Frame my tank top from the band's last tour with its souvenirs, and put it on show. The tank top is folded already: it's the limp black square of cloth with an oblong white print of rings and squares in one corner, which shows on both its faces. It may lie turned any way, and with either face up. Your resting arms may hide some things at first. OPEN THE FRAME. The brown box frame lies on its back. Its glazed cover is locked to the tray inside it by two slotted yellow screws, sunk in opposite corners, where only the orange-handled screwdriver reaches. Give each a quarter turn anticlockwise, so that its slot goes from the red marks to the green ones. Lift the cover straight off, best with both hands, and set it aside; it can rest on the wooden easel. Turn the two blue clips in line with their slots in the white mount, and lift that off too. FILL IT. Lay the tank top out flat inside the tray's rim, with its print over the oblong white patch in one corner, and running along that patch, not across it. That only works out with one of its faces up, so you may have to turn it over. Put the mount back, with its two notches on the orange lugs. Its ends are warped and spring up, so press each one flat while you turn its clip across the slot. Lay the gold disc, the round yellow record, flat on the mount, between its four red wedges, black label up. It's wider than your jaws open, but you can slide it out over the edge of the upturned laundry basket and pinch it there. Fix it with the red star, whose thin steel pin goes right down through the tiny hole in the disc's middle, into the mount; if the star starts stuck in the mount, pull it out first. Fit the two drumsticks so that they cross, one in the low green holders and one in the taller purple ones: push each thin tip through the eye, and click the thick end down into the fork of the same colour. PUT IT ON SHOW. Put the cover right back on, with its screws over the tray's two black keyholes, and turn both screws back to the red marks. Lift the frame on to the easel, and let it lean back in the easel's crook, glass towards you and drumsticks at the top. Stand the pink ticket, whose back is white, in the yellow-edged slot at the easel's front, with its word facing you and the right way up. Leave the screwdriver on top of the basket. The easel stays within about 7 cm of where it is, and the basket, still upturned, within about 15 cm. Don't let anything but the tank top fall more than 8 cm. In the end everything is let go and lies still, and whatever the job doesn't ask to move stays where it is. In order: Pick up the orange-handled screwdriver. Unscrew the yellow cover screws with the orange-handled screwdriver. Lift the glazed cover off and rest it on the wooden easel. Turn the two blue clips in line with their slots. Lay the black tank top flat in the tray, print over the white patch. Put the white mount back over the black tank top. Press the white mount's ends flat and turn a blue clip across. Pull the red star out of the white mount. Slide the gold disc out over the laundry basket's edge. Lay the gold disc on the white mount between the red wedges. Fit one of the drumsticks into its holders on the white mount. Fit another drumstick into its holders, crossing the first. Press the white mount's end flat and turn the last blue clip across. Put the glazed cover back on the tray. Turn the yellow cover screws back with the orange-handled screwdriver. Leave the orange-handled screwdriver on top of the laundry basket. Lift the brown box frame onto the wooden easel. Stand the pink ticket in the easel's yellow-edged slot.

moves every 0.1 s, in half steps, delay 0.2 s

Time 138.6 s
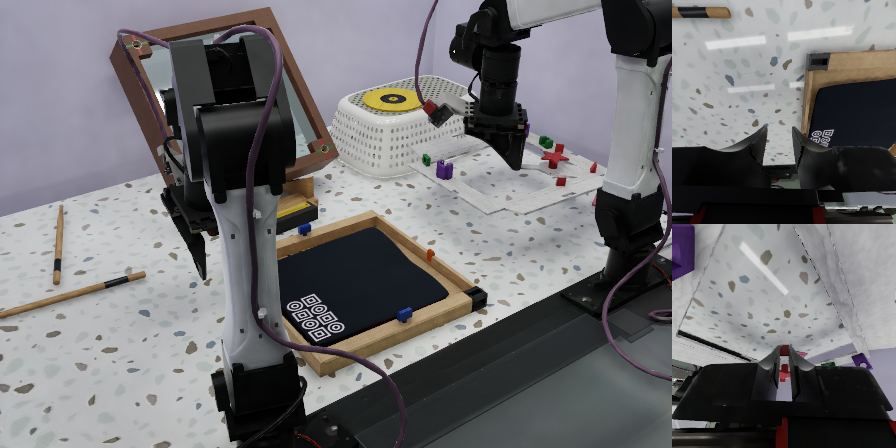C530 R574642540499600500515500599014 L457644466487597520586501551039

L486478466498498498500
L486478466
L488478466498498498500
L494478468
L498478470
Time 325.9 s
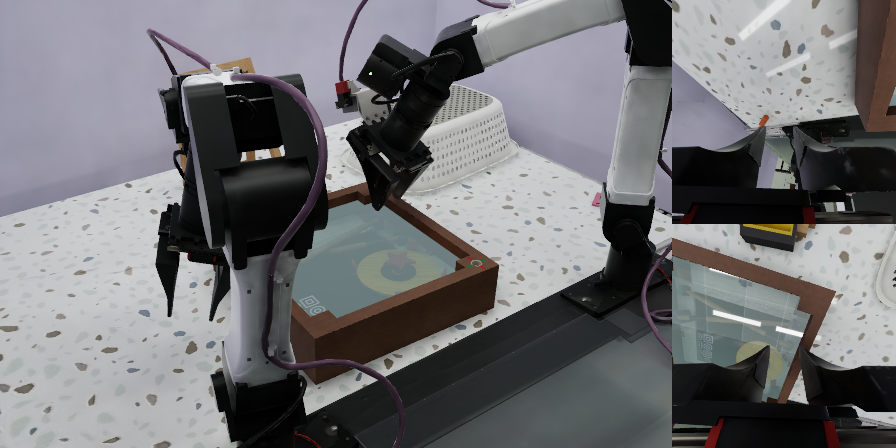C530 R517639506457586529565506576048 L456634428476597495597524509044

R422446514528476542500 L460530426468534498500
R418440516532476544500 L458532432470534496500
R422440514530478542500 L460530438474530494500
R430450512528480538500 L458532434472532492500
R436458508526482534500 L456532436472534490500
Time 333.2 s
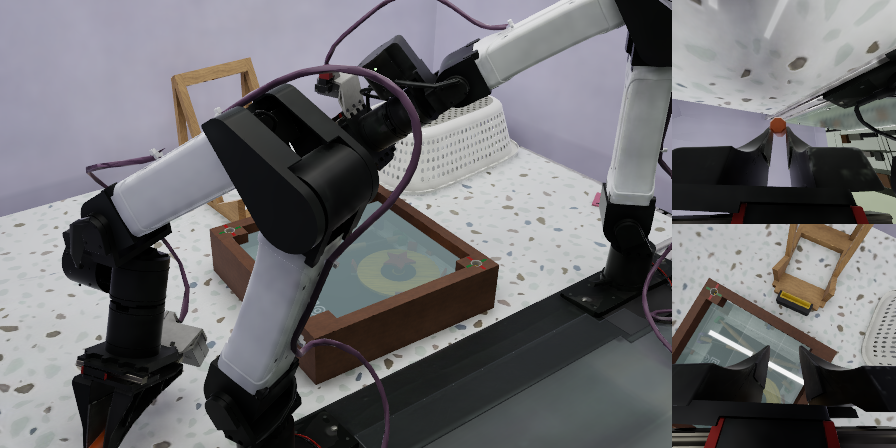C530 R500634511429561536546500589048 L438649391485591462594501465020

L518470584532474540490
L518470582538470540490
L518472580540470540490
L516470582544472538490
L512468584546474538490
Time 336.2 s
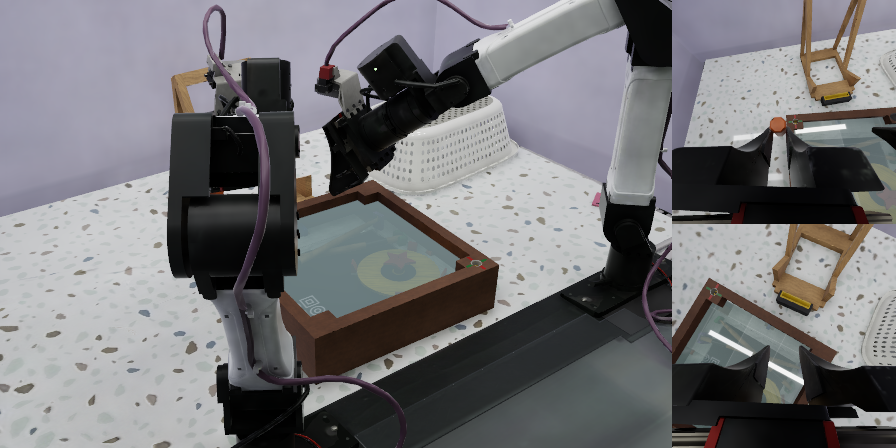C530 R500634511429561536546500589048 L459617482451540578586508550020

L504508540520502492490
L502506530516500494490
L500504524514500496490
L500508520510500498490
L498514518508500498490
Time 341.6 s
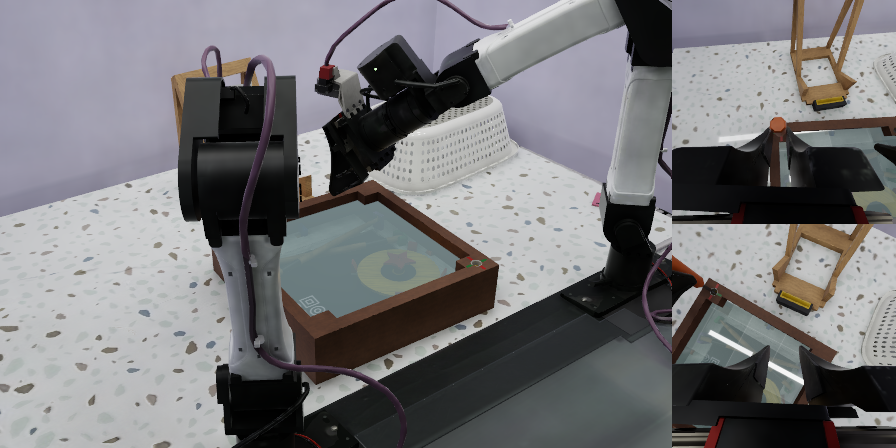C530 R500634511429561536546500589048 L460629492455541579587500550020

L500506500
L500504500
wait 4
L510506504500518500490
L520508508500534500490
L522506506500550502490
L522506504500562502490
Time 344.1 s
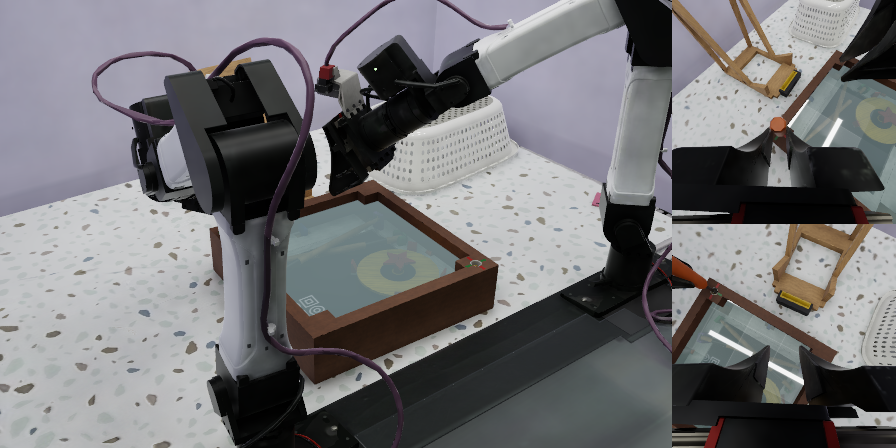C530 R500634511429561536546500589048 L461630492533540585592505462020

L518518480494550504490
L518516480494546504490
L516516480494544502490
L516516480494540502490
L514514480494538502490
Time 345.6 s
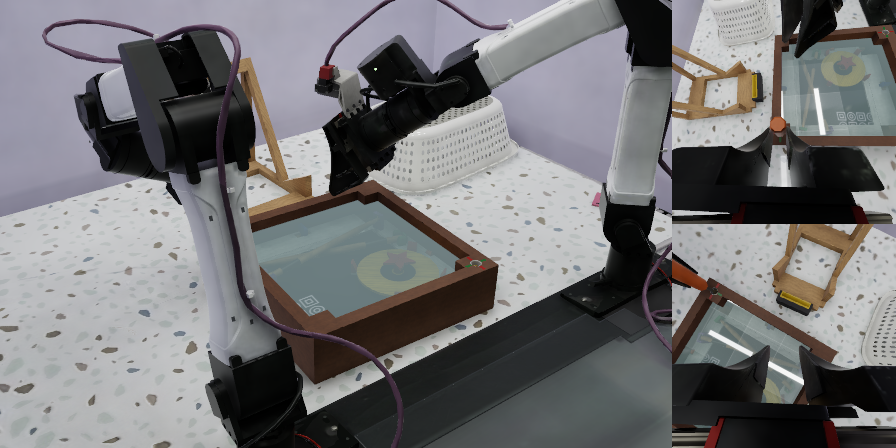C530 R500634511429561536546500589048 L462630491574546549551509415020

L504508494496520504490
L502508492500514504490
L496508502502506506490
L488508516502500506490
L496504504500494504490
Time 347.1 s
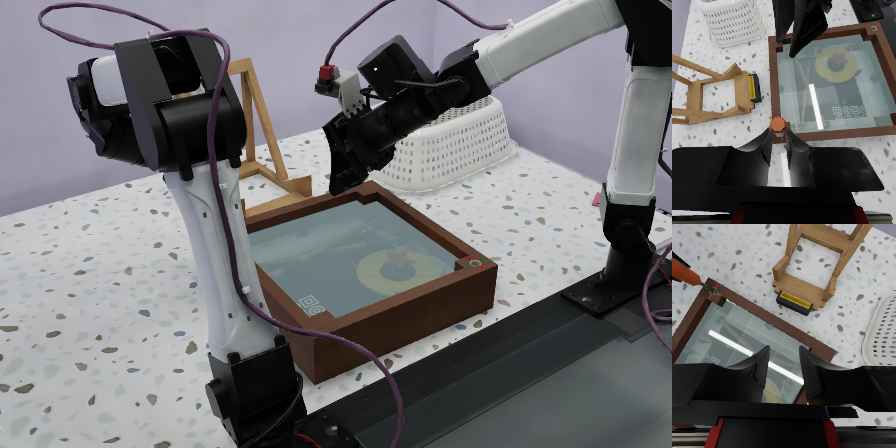C530 R500634511429561536546500589048 L460626491574549545547509412020

L520438452504502496490
L520450454504502494490
L522464454500502492490
L522470454500500492490
L520468456500500492490
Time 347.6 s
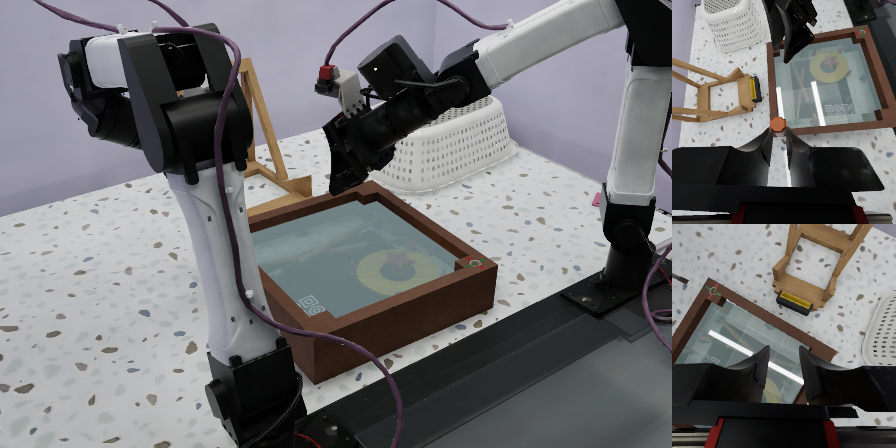C530 R500634511429561536546500589048 L460620485573550545547511412020

L522464460502500492490
L520462464504500492490
L520466462502500492490
L520466466502500492490
L522466472502500492490
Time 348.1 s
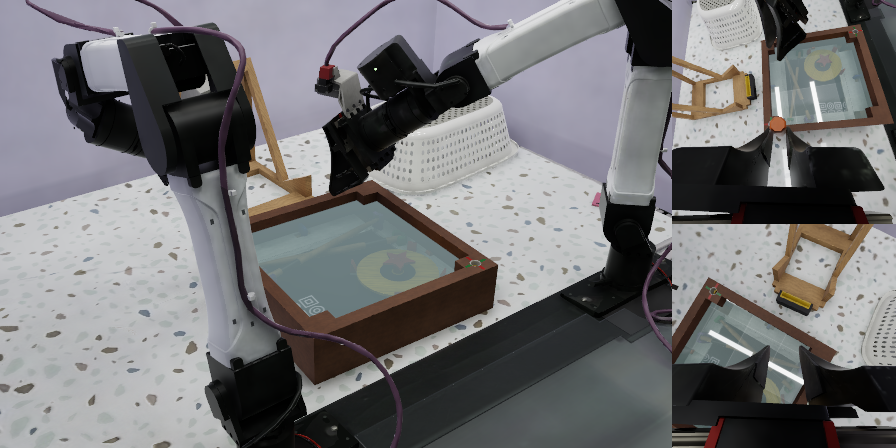C530 R500634511429561536546500589048 L460620481573551546547510413020

L522466478502500492490
L522468480502502492490
L522470482502502492490
L522470482502500492490
L518472484502500492490
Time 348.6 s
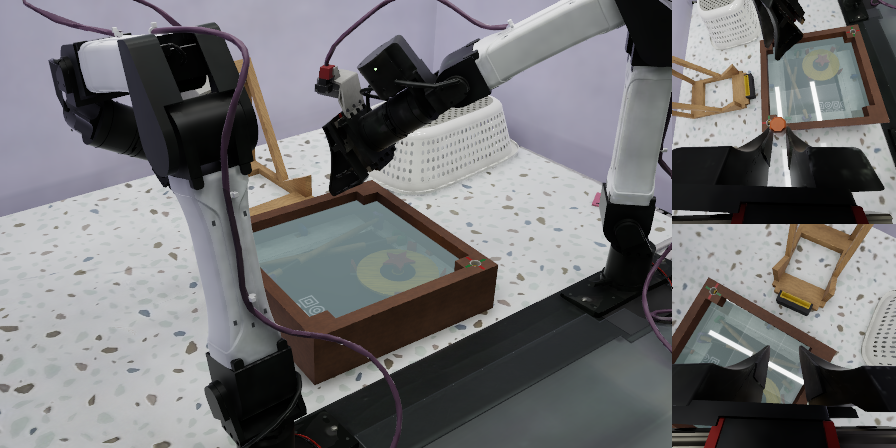C530 R500634511429561536546500589048 L461619479573551546547510413020

L516476488502500492490
L510486496502500492490
L506494502500500492490
L502498506
L500500506
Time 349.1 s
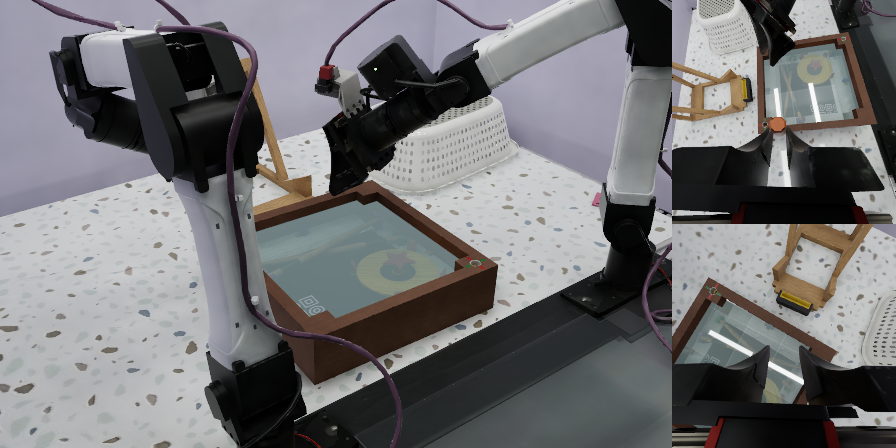C530 R500634511429561536546500589048 L463616477574549545547510412020

L498502506
L496502506
L496504506
L496504506
L496504504
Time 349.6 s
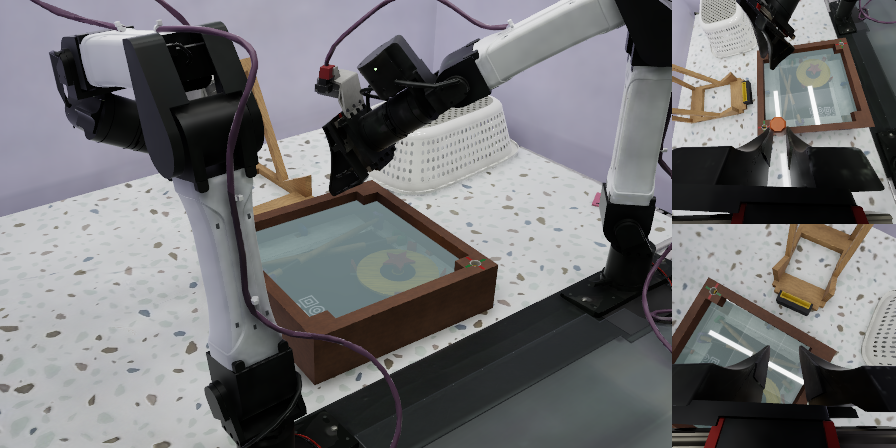C530 R500634511429561536546500589048 L464615477575547546547509412020

L496502504
L496500502
L498498502
hold
hold
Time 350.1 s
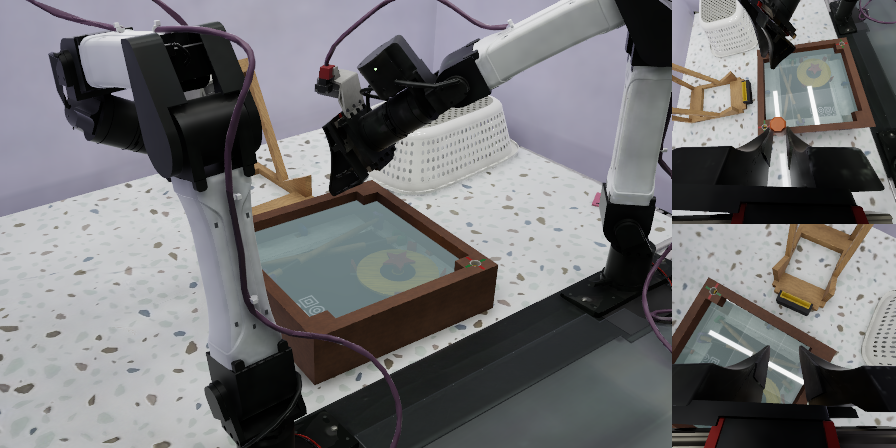C530 R500634511429561536546500589048 L463615477575547546547509412020

hold
L514512484484496504490
L530524468468494508490
L546530456452494512490
L558530448442496516490
L558526446438494520490
L550528444436492522490
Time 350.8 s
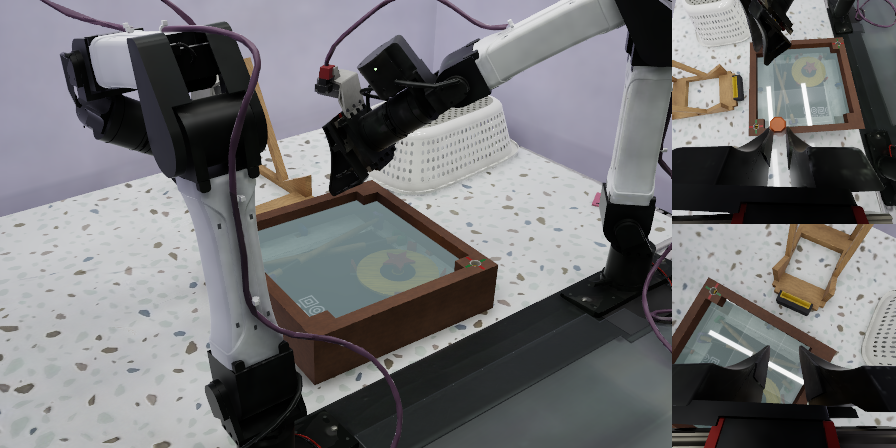C530 R500634511429561536546500589048 L469618474574555538548496412020

L544530440436488526490
L540528438436484528490
L536524434440482532490
L534520432442480536490
L530518430446478540490
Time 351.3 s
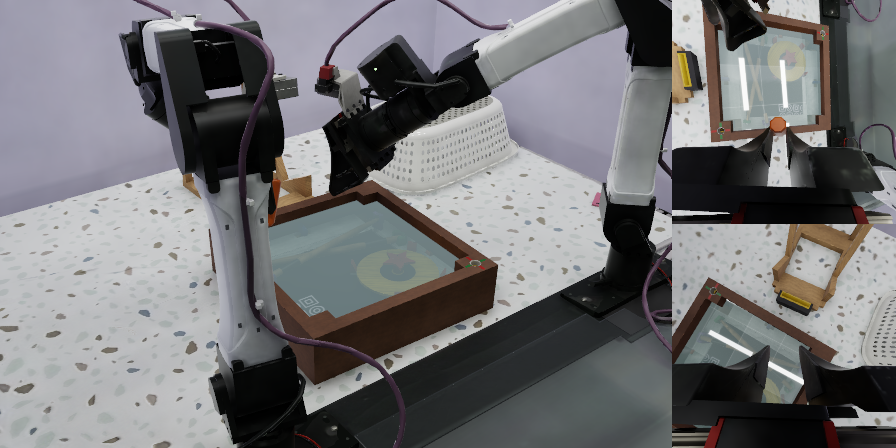C530 R500634511429561536546500589048 L479621468567572518551472419020

L526518430450476542490
L522516430454472544490
L516514432458468546490
L512512436464466550490
L510510440468466552490
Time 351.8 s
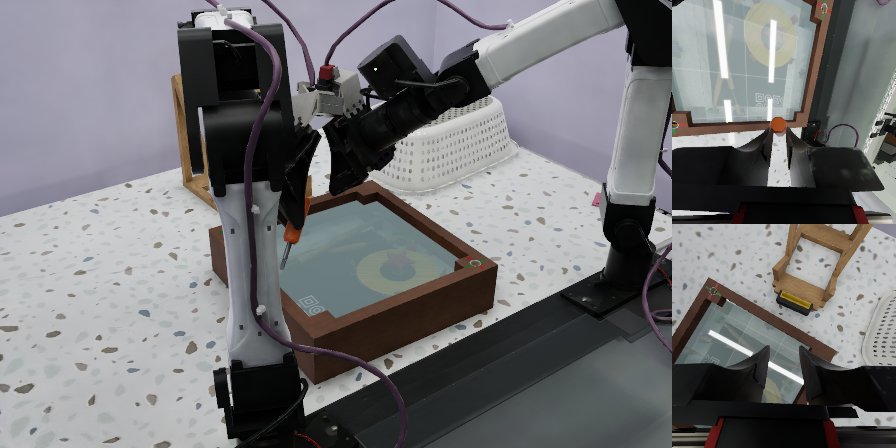C530 R500634511429561536546500589048 L488622459551586502564463433020

L506510444474464554490
L504508448480462556490
L500506448486458556490
L498504454492456558490
L494502458500454558490
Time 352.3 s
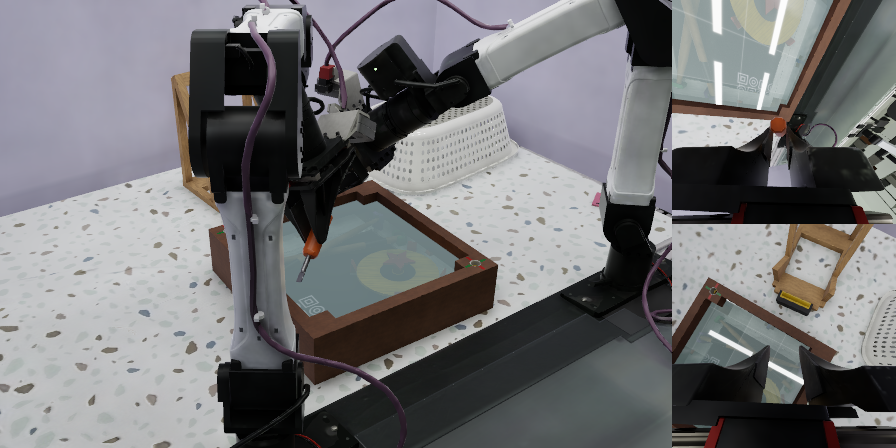C530 R500634511429561536546500589048 L494623451531595494580470447020

L492502464506454556490
L490502468512454554490
L490500472518452552490
L490498478526452550490
L490496482532452548490
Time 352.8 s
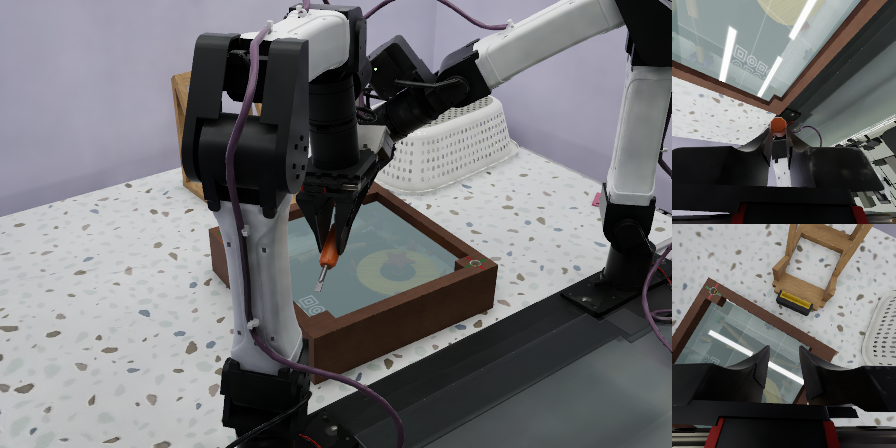C530 R500634511429561536546500589048 L499622444507600496593492465020

L488494488538454544490
L486494494542454540490
L486492500546454534490
L486490504550454532490
L488488510554456526490
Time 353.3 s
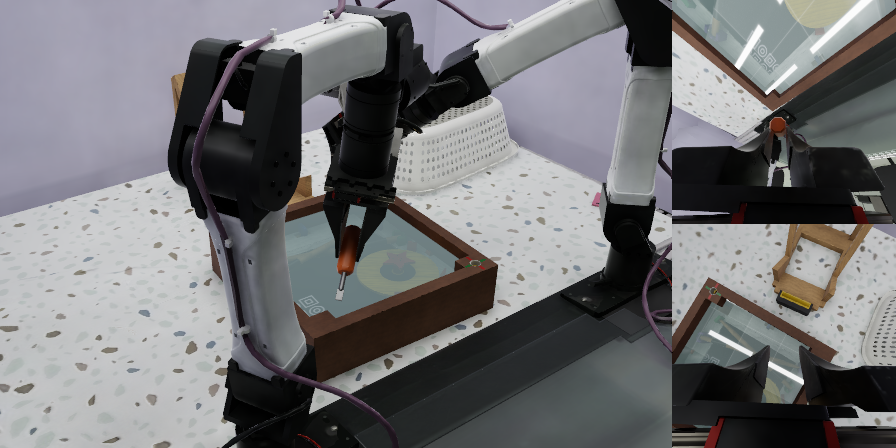C530 R500634511429561536546500589048 L503621440486598511598515488020

L488486512558458522490
L490484516562458518490
L492480522566460514490
L500478532568462510490
L508478542568464508490
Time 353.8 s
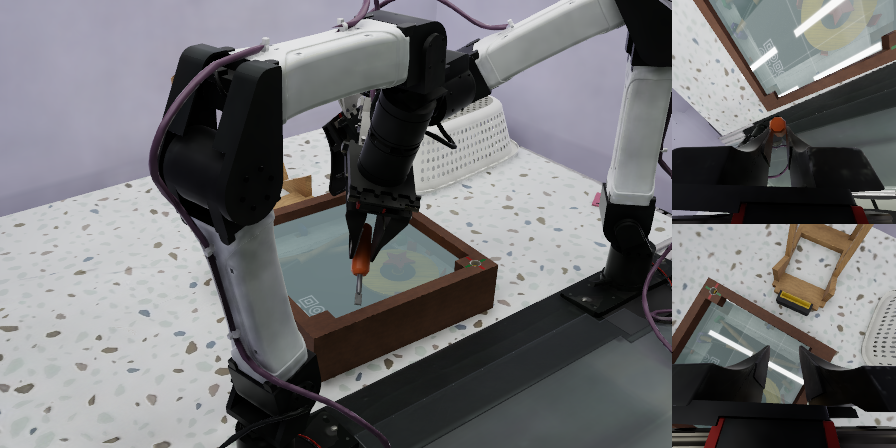C530 R500634511429561536546500589048 L507619438475592531597522511020

L522478556570466506490
L538478568572468504490
L554480582570472504490
L566476590570474502490
L560470588566478500490
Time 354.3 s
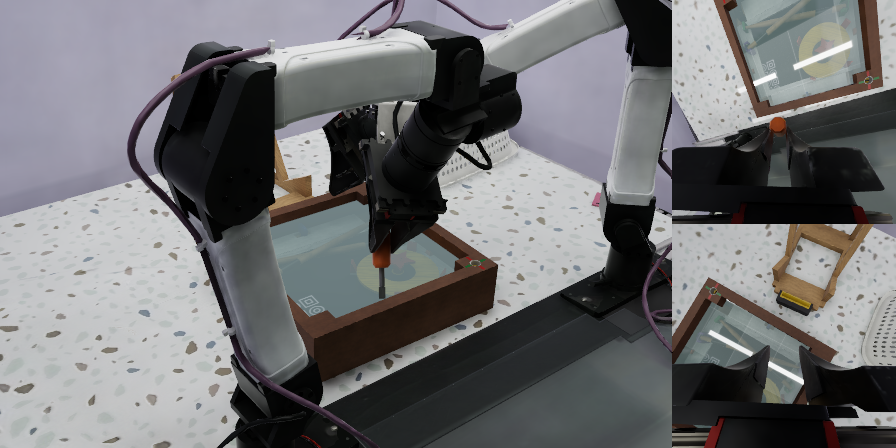C530 R500634511429561536546500589048 L515619442467581549593519530020

L560466588566480498490
L562464586564482500490
L562464584562484500490
L568466582560486500490
L568468578560488500490
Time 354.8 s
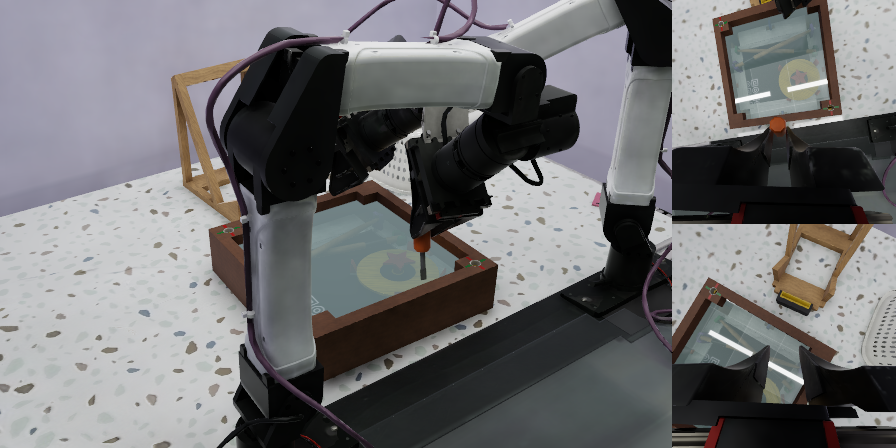C530 R500634511429561536546500589048 L529619453462568563590510543020

L572464580560490498490
L550464562552492500490
L542474556546494500490
L536482550542496500490
L540486550540496500490
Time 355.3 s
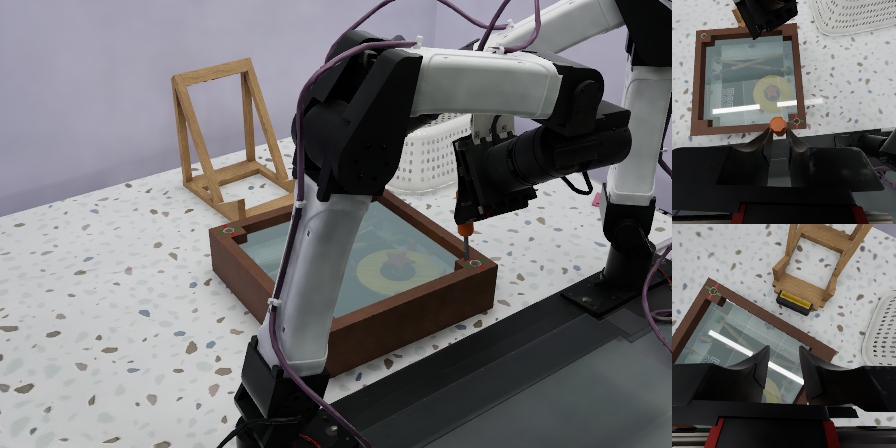C530 R500634511429561536546500589048 L541620462459557571587501550020

L540490546538498502490
L530482538536498502490
L516482528532500504490
L506480522530502504490
L500482520528502506490
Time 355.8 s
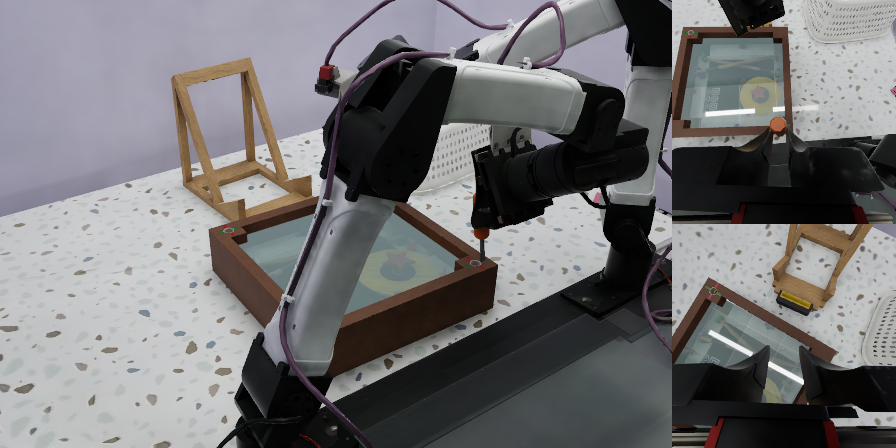C530 R500634511429561536546500589048 L547624466458554573586497552020

L498488520526502508490
L492494516524502512490
L490498514524502512490
L490502514522502514490
L492496516524502512490
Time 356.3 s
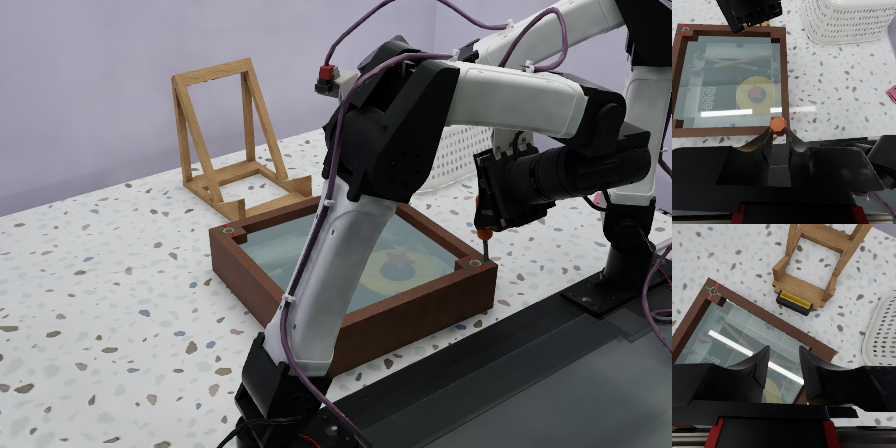C530 R500634511429561536546500589048 L548626467458553574585495552020

L494490516524502510490
L494486516524502510490
L494484516524502510490
L494482516524504510490
L494482516524504512490
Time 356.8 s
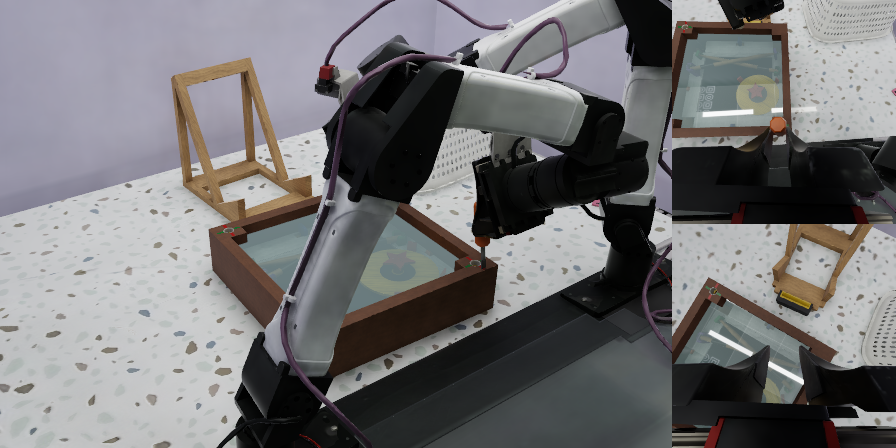C530 R500634511429561536546500589048 L547627467457553574585496552020

L494482516522502510490
L494482514518500508490
L494482514514500506490
L494486512510500506490
L494490508506502506490
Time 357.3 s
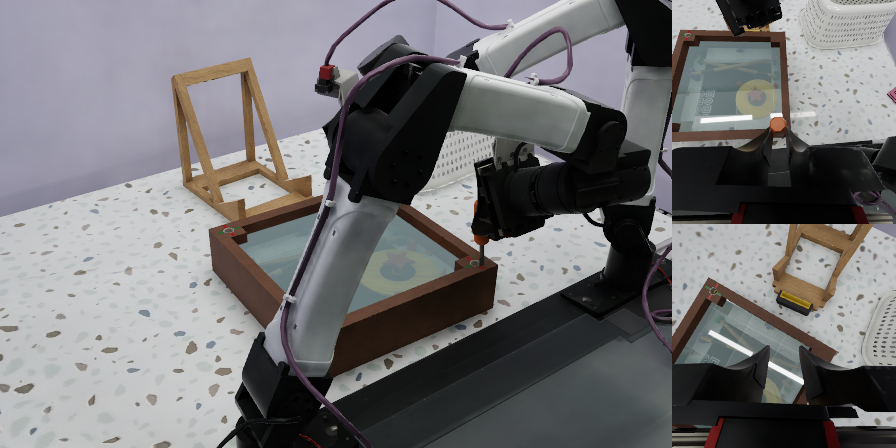C530 R500634511429561536546500589048 L547627468457546578586494551020

L496494504
hold
hold
hold
hold
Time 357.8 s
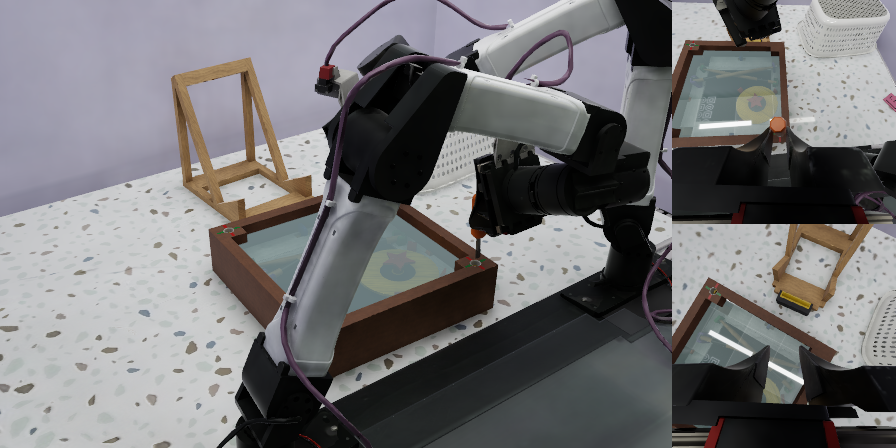C530 R500634511429561536546500589048 L547626469456542579586494550020

L500504500
L500508500498500502490
L502514500
L500518500496498504490
L500522500496498506490
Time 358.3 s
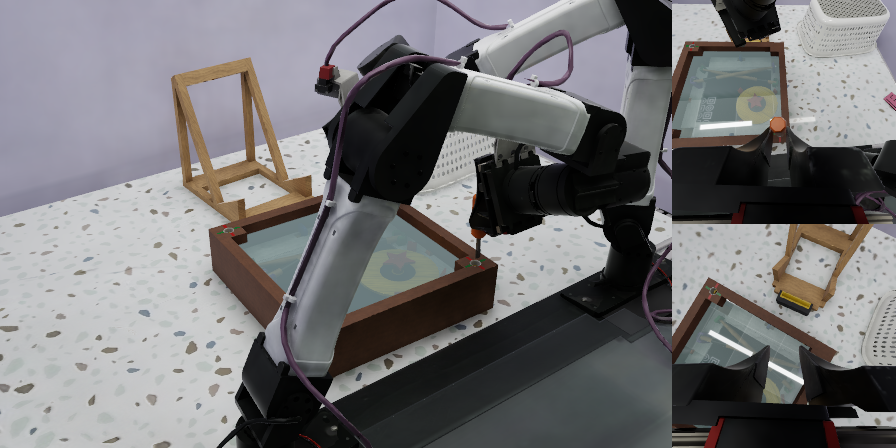C530 R500634511429561536546500589048 L547626469456542579586495550020

L500522500496498506490
L500518500
L500512500
L500510500498500502490
L500512500
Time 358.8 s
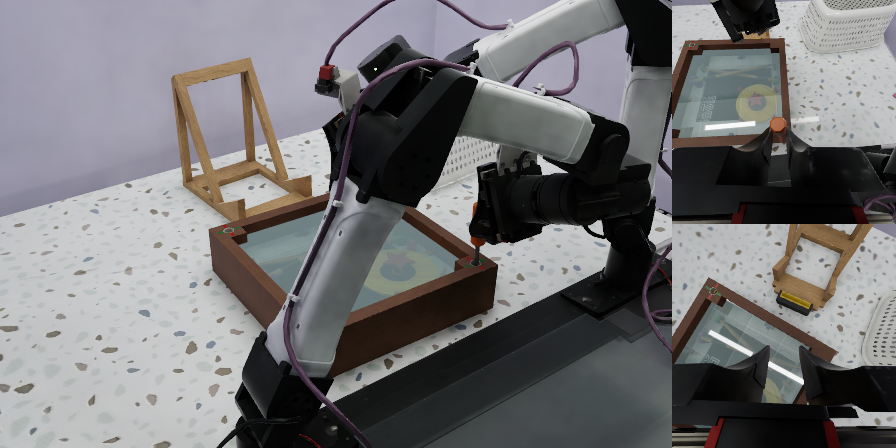C530 R500634511429561536546500589048 L547629469455542579587499550020

L500512500
L498510500
L498510498
L498508498
L498508498
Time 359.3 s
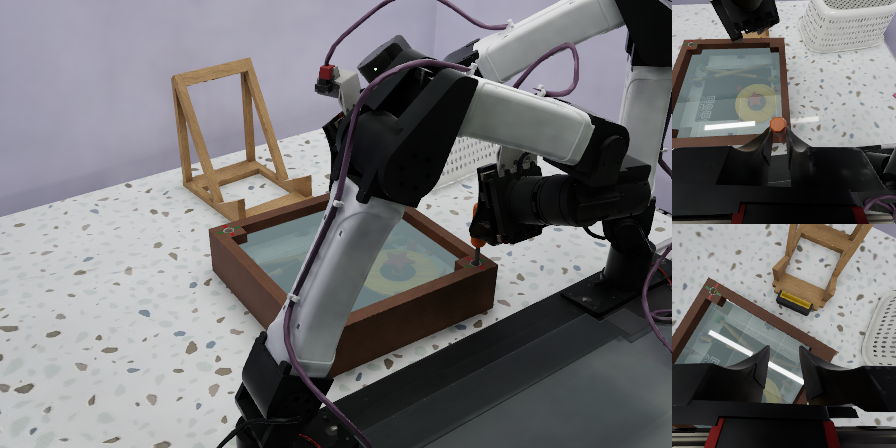C530 R500634511429561536546500589048 L547629469455542579587499550020

L500506500
hold
hold
hold
hold
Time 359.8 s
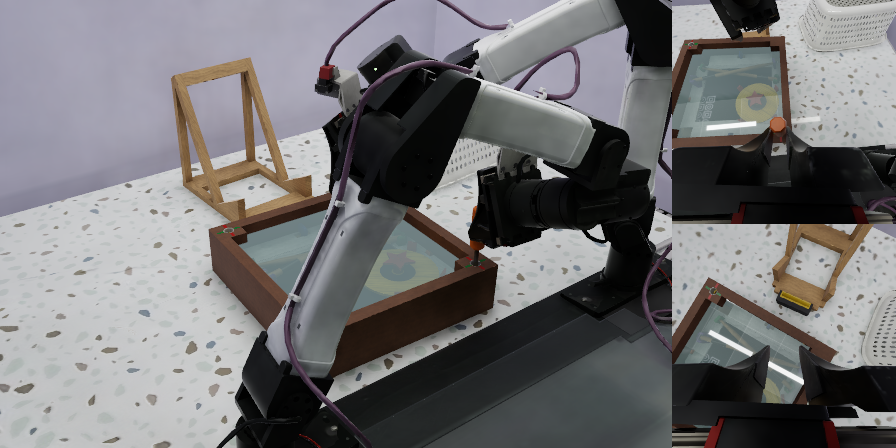C530 R500634511429561536546500589048 L547630469455542579587500550020

L508504504500508498490
L518508510500518498490
L518506508500524496490
L516506506496526494490
L516506506496524492490
L516504508496526492490
L518504506496526492490
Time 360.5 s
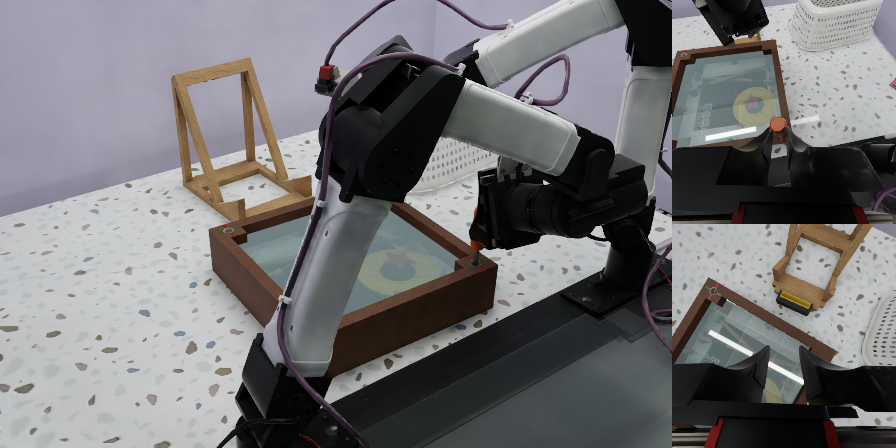C530 R500634511429561536546500589048 L547630469464539585592502539020

L518504506494528492490
L520502508494530494490
L520502508494532494490
L520502506494536492490
L522500506494538492490
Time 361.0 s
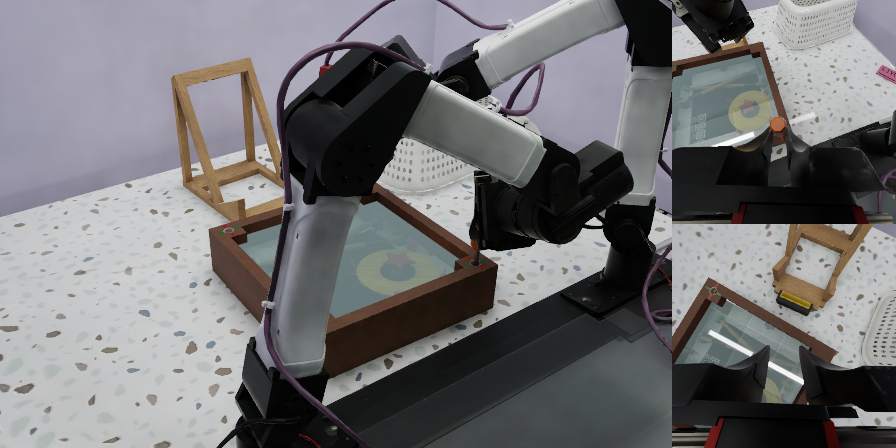C530 R500634511429561536546500589048 L547630469476539589597502525020

L524500506494544492490
L526500504494548494490
L526500502494554496490
L526502500494558496490
L526502498496560498490
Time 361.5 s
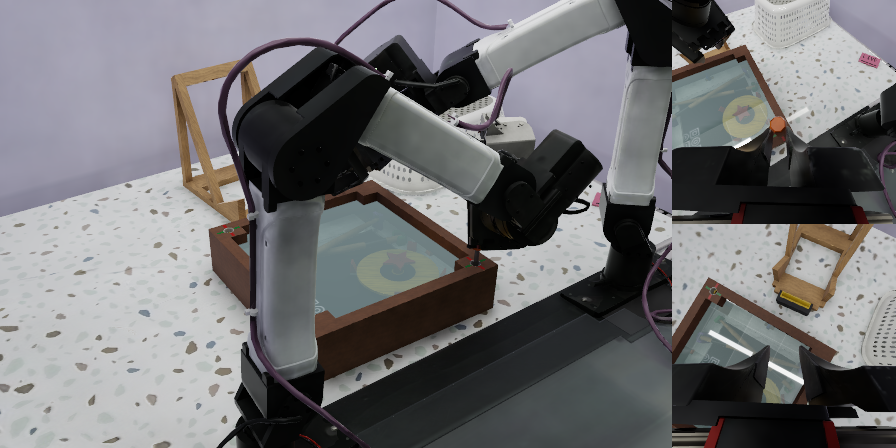C530 R500634511429561536546500589048 L547630469495540592600501505020

L524502496496562498490
L524504494498564500490
L524504492498564500490
L524506490498564502490
L524506488498564502490
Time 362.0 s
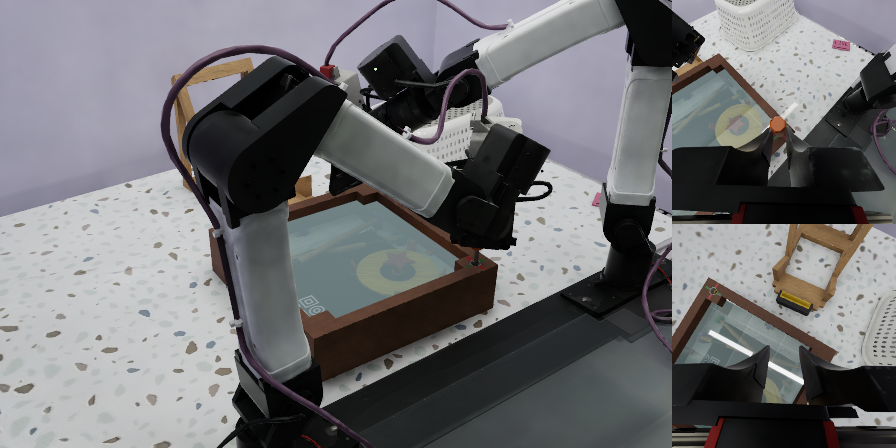C530 R500634511429561536546500589048 L547630469522541589597500476020

L522506486498564502490
L520506484498564502490
L520508484500564502490
L518508482500564502490
L518508480500564500490
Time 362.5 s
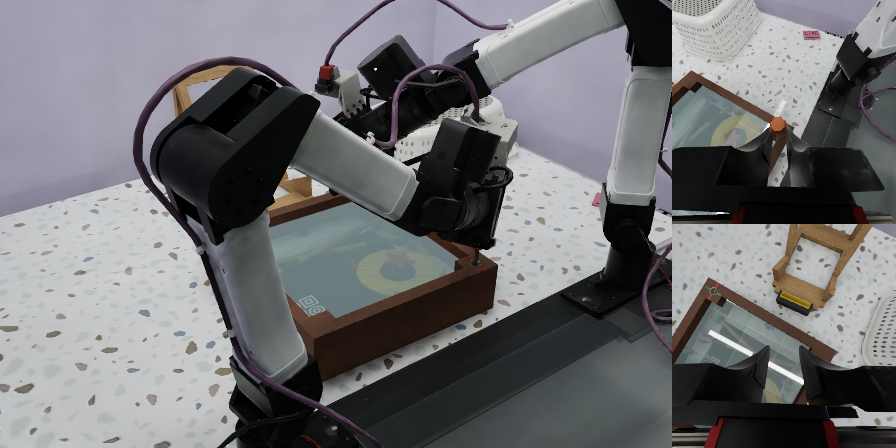C530 R500634511429561536546500589048 L547630469547542578586500449020

L516508478500562500490
L514508478502562500490
L514510476502562502490
L512510474502562502490
L510512474502562502490
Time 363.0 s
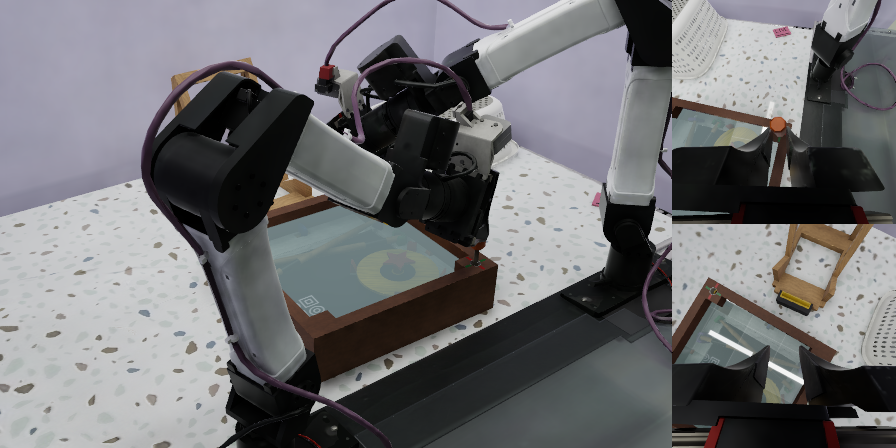C530 R500634511429561536546500589048 L547630469567541561567500426020

L506510486500554502490
L502506498498548504490
L502506498498534504490
L502508496500524504490
L498506502502508504490
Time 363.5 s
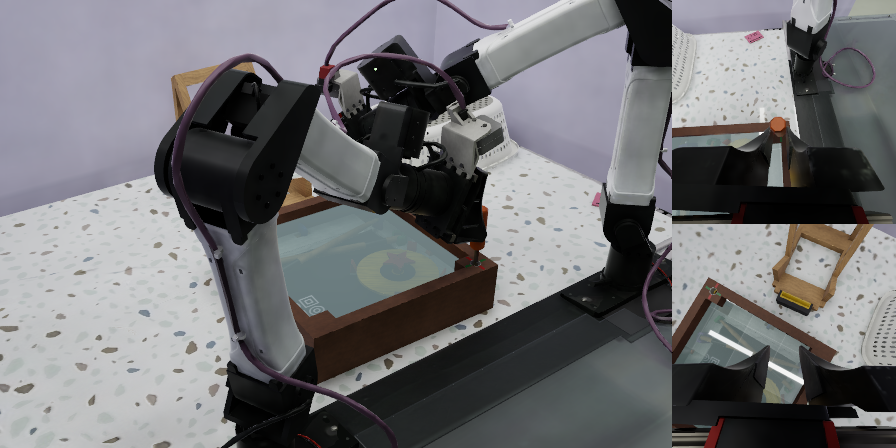C530 R500634511429561536546500589048 L547630469581541543548499412020

L496506510500498504490
L496508502498492504490
L498508492496488504490
L498498492496488504490
L496488494498490504490
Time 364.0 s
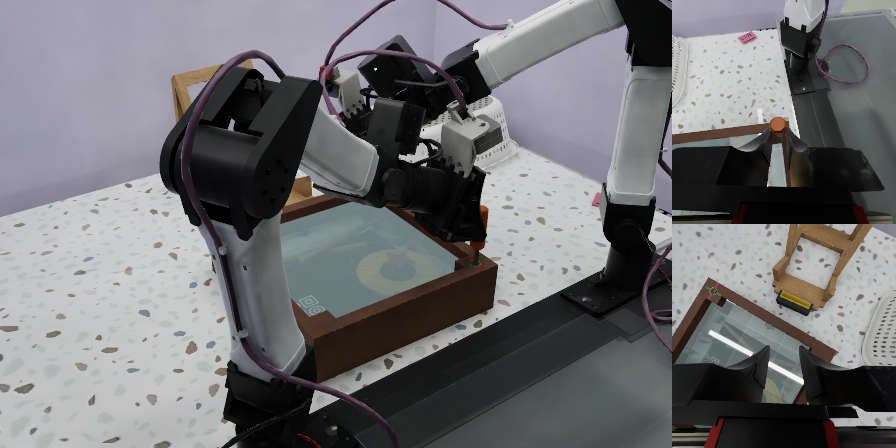C530 R500634511429561536546500589048 L547630469582541540544500410020

L494482492494496504490
L492476488492498504490
L494452486494504502490
L498428484498508500490
L484412494502510496490
